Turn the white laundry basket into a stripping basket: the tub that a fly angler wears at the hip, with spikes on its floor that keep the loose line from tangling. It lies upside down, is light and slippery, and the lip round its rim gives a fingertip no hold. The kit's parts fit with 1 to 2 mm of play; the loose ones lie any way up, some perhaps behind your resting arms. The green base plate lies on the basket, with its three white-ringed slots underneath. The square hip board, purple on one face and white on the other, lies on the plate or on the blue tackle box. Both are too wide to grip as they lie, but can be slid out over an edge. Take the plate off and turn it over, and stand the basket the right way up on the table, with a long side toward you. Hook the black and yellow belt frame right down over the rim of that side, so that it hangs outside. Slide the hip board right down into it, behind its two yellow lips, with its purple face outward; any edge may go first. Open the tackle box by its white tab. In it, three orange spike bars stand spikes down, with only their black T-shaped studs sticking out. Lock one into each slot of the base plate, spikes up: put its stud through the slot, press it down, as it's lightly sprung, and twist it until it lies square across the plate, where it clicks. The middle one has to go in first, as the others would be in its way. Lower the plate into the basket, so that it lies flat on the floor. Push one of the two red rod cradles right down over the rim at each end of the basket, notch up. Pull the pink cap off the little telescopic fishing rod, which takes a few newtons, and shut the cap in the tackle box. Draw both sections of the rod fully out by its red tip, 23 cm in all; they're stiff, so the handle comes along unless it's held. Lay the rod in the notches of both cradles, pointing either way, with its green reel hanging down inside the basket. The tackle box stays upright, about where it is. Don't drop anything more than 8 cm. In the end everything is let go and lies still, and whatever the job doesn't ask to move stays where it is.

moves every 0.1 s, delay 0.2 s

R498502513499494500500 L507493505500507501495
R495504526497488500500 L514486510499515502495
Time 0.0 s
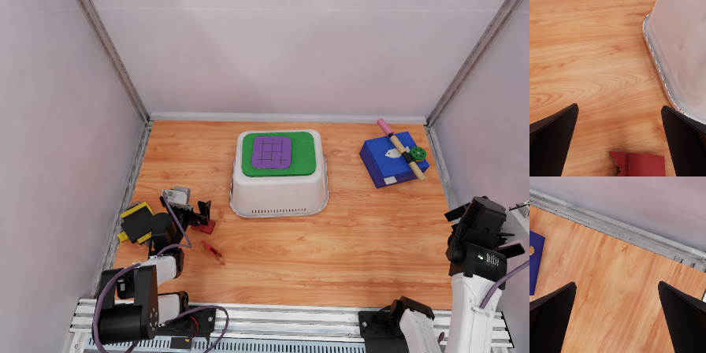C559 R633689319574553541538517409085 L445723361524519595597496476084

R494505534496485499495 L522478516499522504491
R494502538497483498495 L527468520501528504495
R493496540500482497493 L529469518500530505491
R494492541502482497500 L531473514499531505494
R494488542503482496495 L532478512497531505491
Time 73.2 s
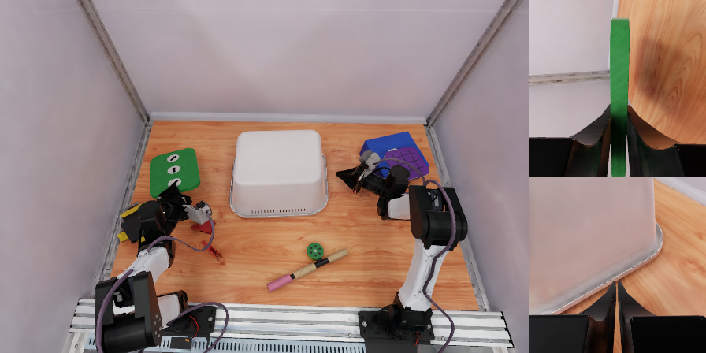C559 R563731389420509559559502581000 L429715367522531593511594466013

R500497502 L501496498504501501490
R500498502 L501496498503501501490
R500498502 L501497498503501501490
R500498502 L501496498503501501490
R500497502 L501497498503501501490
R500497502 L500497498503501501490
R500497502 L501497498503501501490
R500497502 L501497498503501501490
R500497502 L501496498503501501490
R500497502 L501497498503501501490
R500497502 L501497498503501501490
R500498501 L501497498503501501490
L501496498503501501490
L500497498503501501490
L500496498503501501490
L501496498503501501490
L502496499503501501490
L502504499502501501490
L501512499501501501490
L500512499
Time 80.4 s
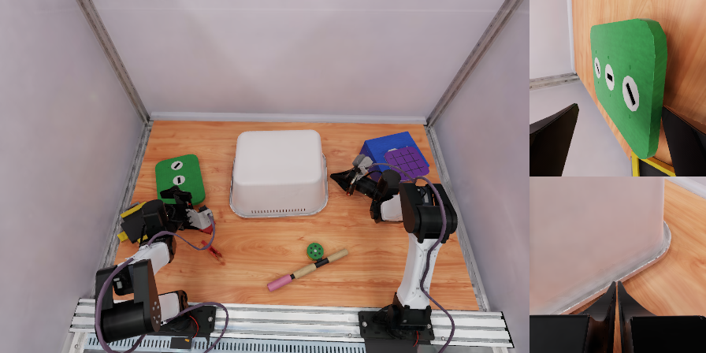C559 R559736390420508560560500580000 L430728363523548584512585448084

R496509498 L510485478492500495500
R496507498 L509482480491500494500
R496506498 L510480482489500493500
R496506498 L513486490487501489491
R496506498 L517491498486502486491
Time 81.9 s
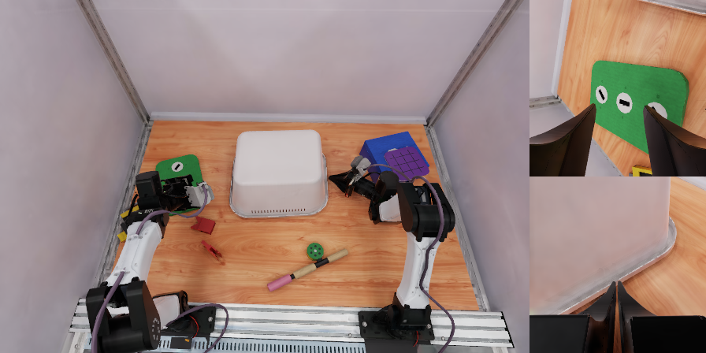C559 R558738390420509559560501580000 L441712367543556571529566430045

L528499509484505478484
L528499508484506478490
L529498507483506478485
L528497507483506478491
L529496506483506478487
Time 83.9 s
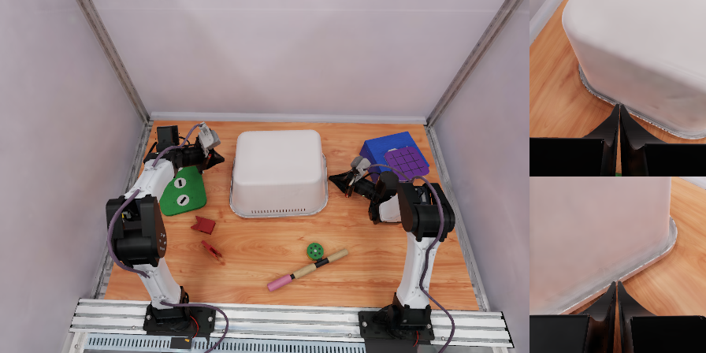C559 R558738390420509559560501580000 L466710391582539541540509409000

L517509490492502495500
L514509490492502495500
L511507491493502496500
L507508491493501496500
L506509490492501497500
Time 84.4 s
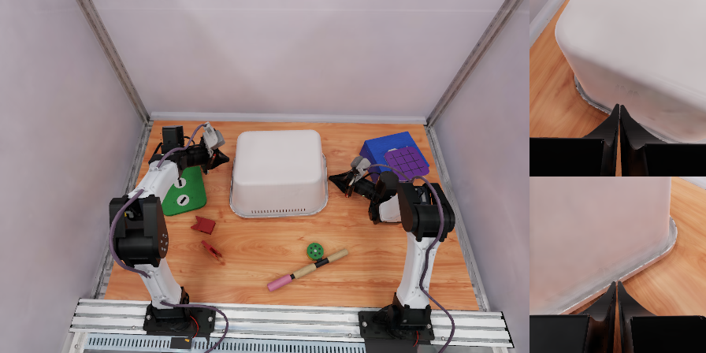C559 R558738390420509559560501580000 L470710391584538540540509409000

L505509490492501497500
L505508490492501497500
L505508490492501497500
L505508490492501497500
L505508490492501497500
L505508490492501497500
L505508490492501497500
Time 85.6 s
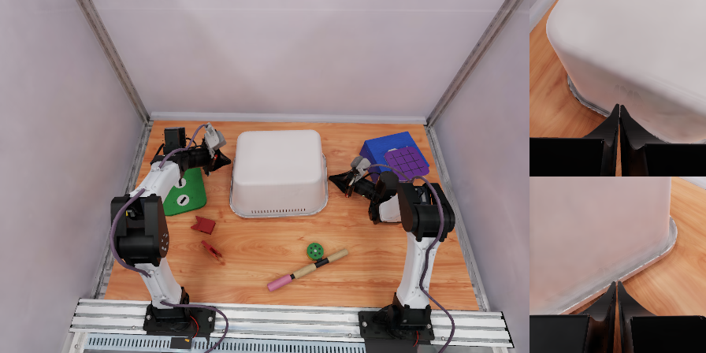C559 R558738390420509559560501580000 L471712390584538539540504409000

L502500495
L502500495
L502500496
L502500496
L502500496
L501500497
L501499497
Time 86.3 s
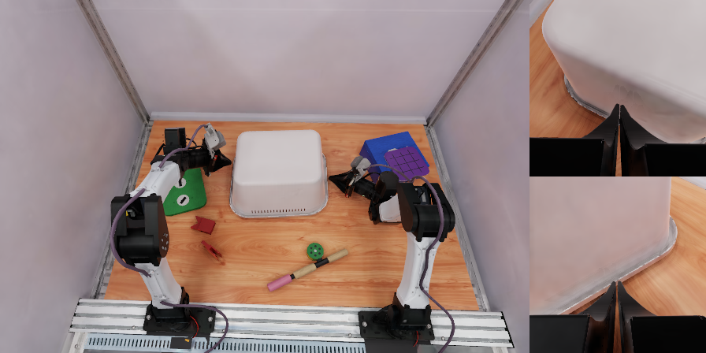C559 R558738390420509559560501580000 L471713389585538538540503408000

L501500497
L501500497
L501500497
R491501499 L506500497
R482502497501499500500 L511501497
R478503497 L514501497
R478504497501498501500 L516499499
R483505499 L514496502
R478507496500496502500 L518497502
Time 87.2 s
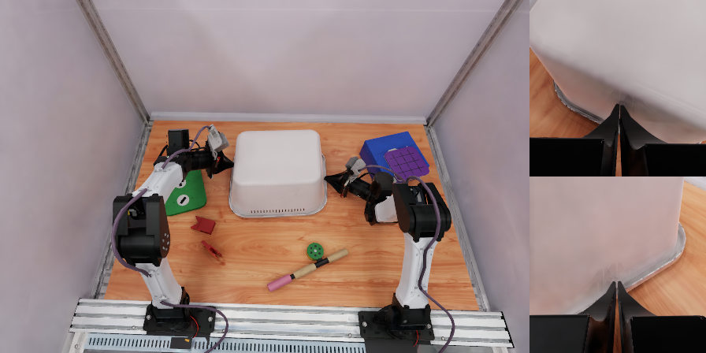C559 R554738390420508560560500580000 L474714388585538536539500408000

R473508493498493501500 L516491499
R468509489497489500500 L513485496
R463509486495485499500 L512478492
R459509483494483498500 L511471490501503500500
R454509481494480497500 L510465489501503499500
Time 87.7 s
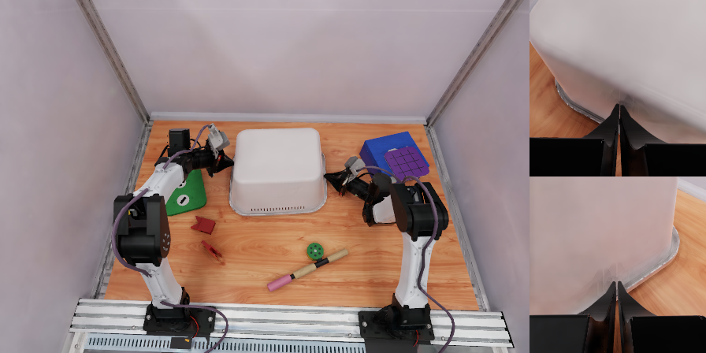C559 R554738392423506563563497577000 L474714389584539539542501409000

R451509477493478497500 L511459489502504499500
R449508473489477499500 L510455489504505498500
R447507469486477502500 L509453488504505498500
R446506465483477504500 L509453487504506497500
R445505463482476505500 L509453486504506497500
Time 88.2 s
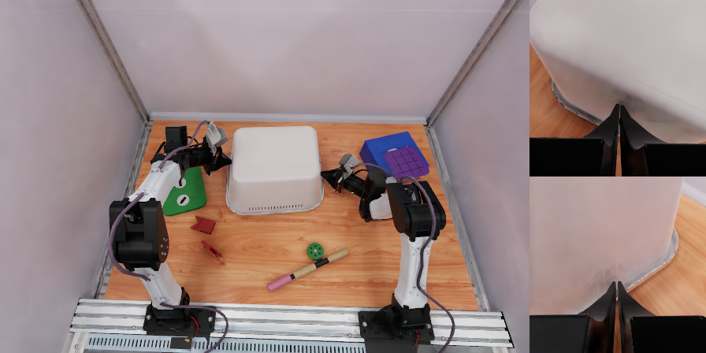C559 R550737394421508561560494580000 L472709388582541540544499410000

R445503462481476506500 L510455485504507497500
R446500463481476506500 L511457483503507497500
R447498463481476507500 L512458482503508497500
R447496463482477507500 L513460481503508497500
R450492464480478509500 L514462480502508497500
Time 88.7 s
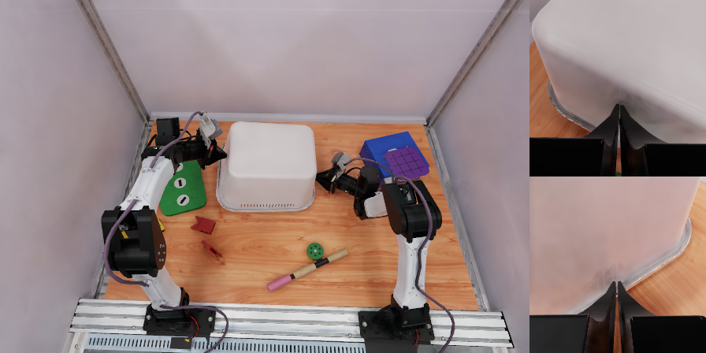C559 R542738391417512554555506584000 L469698387581541542546501411000

R453489465478480511500 L516464480501508496500
R456487467475482512500 L517466480501508496500
R458484468475483513500 L518468480500508496500
R460482470475484513500 L519470479500508496500
R462480472476485514500 L519470479499507496500
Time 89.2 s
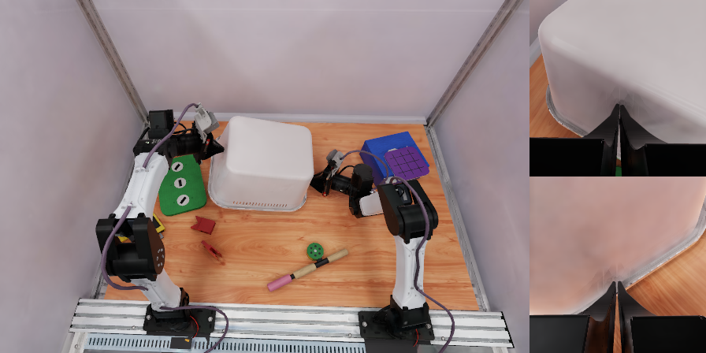C559 R535739387413513547549528583000 L469689386581540542545503411000

R464479474477486514500 L520471478499507497500
R465477477478486514500 L520472479498507497500
R467477481479487513500 L521472480498507497500
R469476485480488513500 L522474481498507497500
R473476488483489512500 L524476482497506496500
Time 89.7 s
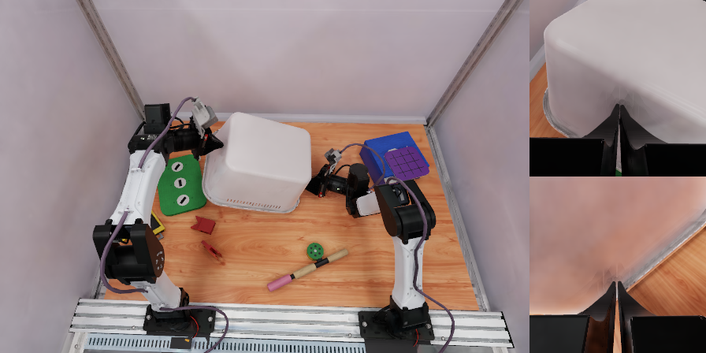C559 R530737383410514542542557571000 L469681385582539542544505410000

R478476489486490511500 L525478482497506496500
R481476491490490511500 L526480482496505496500
R482475492492490510500 L526480482496505496500
R484475493494490510500 L526480483496505496500
R486473494495491510500 L526481483496504496500
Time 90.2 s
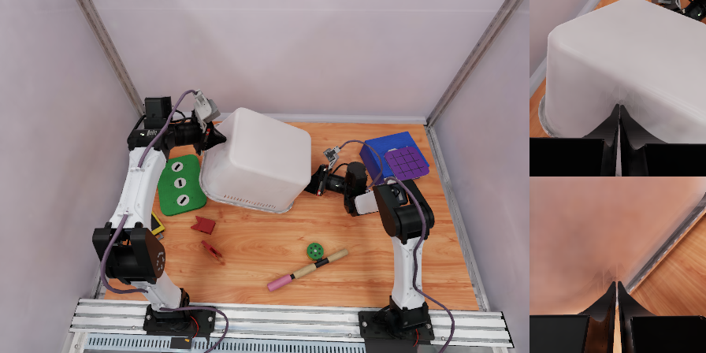C559 R528735381409513539535576555000 L473674384583537542543506410000

R487473495496491511500 L525482484496504497500
R489472497497492511500 L524483485496503497500
R491472498498492511500 L524484487496503498500
R492471499498493510500 L522486488496502498500
R498470500503493508500 L525486490497501498500
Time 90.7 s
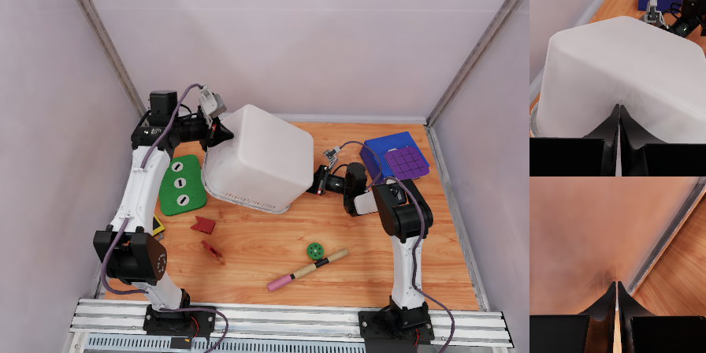C559 R527734379408512537528587542000 L479668383585534540540505409000

R504470501508493506500 L527488491497500497500
R509471502513493504500 L530488492498500497500
R512471502515494502500 L531488493498499498500
R514473502516494501500 L529489495498498498500
R516474502516495500500 L527491496498497498500
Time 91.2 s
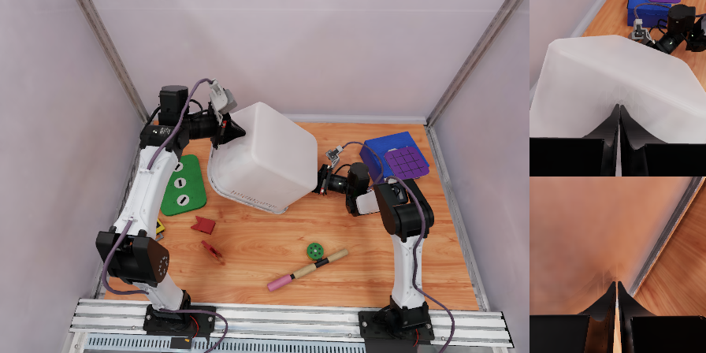C559 R529732378407509534522590536000 L488663381588530536537504407000

R518474502517496500500 L526492498498496498500
R520475502517497499500 L525492499499496498500
R521478501519497498500 L525494500499496499500
R520482500520497496500 L525495502499495499500
R521486500522497495500 L525496504500495499500
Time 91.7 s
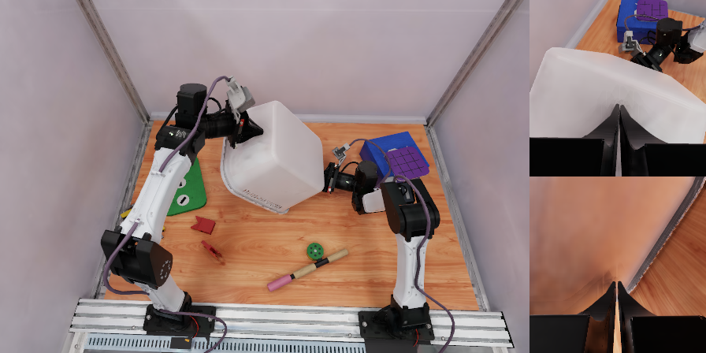C559 R534730379406506533521587544000 L500659379590526534535502406000

R521489499522497494500 L526497506500494499500
R521492499521497494500 L526498508500494499500
R521494499520497493500 L525499510501494499500
R519497499520497492500 L525499511501493499500
R518499498519497491500 L525499512500493499500
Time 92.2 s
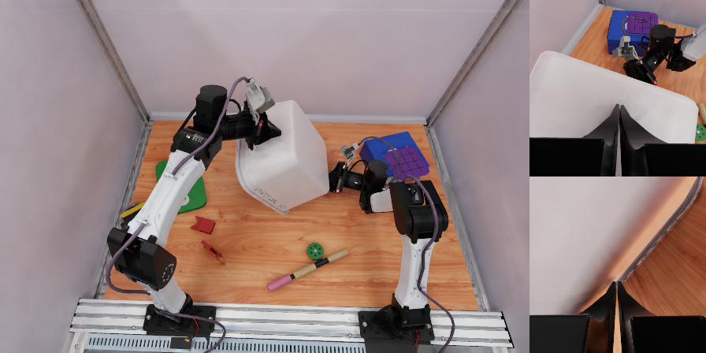C559 R541728379406505532525576561000 L511657376591524533533501406000

R517500498519497491500 L525500512500493499500
R514499497518496492500 L523500512500493500500
R511496497516496493500 L518500512500493500500
R508495497515495494500 L510496512500493500500
R506494497515495495500 L504493512501493500500
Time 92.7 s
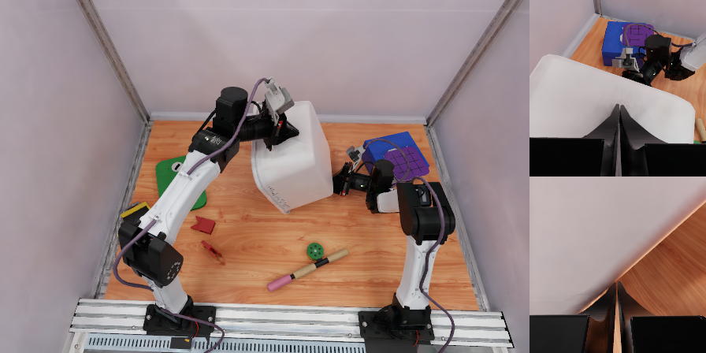C559 R547732379406509534532562572000 L522657376592521533533501406000

R504494497515495495500 L501490511501493500500
R504494497515495496500 L500487510502494500500
R504494497513496497500 L500486509502494500500
R505495497511496497500 L500483508503494499500
R505495497511497497500 L500480508504494499500
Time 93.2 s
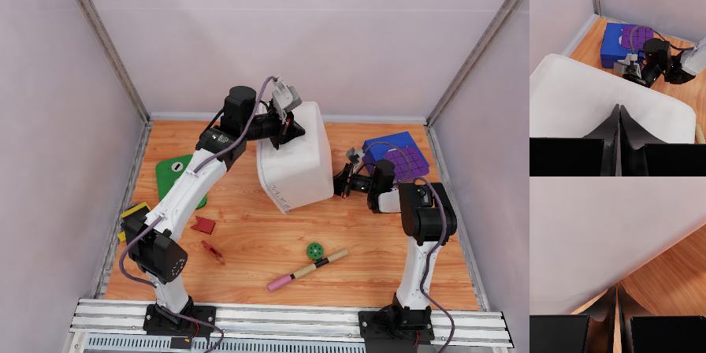C559 R548733379406511533533550580000 L526657377592522533534499406000

R505495498511497497500 L500478507504495499500
R505494497509497498500 L499479508504495499500
R504492498507497498500 L498483508504495499500
R504491499505498499500 L497487507504495499500
R504491499504498499500 L497488507504495499500
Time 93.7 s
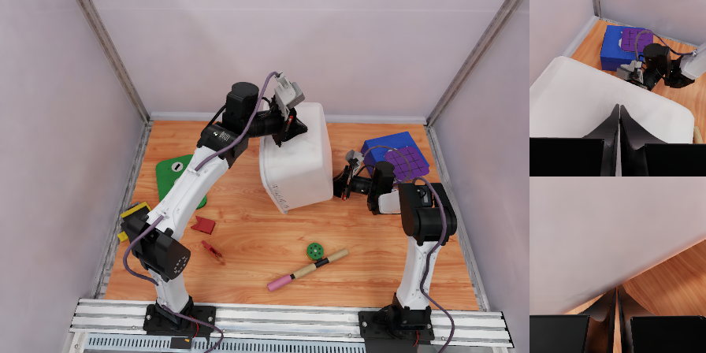C559 R548735378406511532534542584000 L527655377592522534535499406000

R504490499503498500500 L497488507504495499500
R504490498503498500500 L497488507504495499500
R504490499503498500500 L497488507504495499500
R504490499503498500500 L497488506504495499500
R504490499503498500500 L498488505504497499500
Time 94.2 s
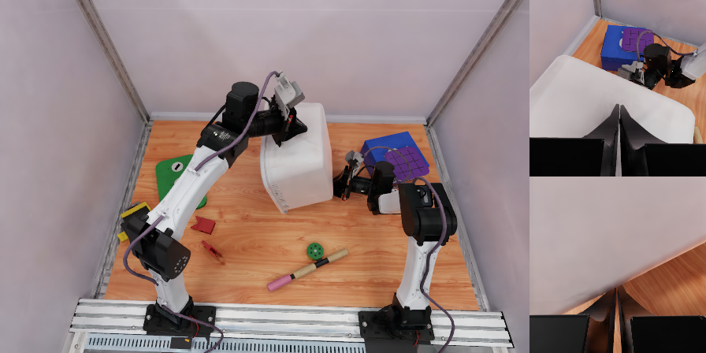C559 R548735378406511532534540585000 L526655377591522535536499407000

R504490498503498500500 L499488503503498498500
R504490499503498500500 L499489501503499498500
R503490499502498500500 L500491501
R502492498 L500492501503500499500
R501493498 L500492501503500499500
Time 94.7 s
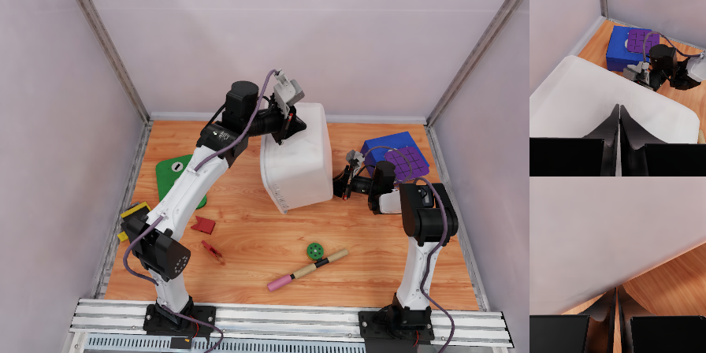C559 R549734379406511532534539586000 L526654378590522537539499408000

R501493499 L500492501503500499500
R501493499 L500492501503500499500
R502493499 L500492501503500499500
R501493499 L500492501
R501493499 L500495501
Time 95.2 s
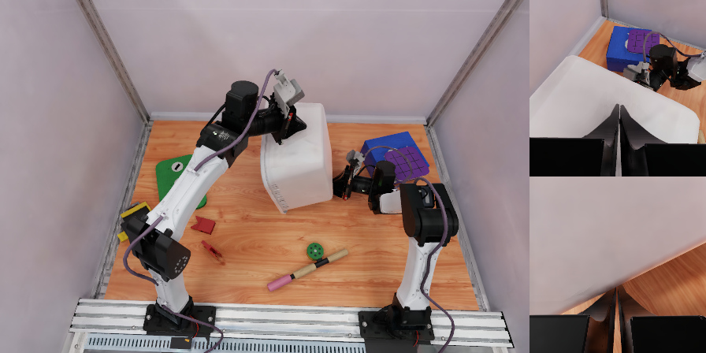C559 R549734378406512532534540585000 L526654378590522538539500408000

R501493499 L500497501
R501493499
R501493499
R502493499
R501494500
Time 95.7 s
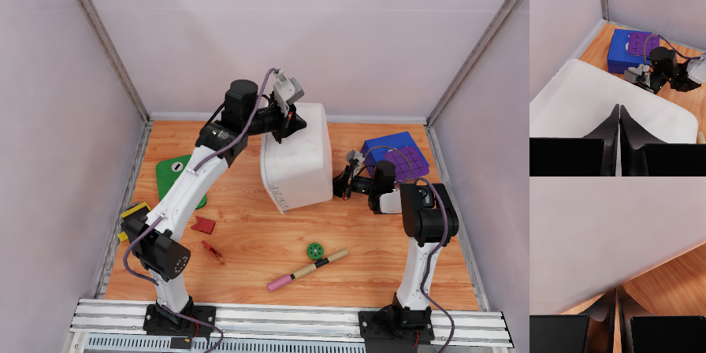C559 R549734378406512531533540585000 L526652378590521538539500408000

R501496501
hold
hold
hold
hold
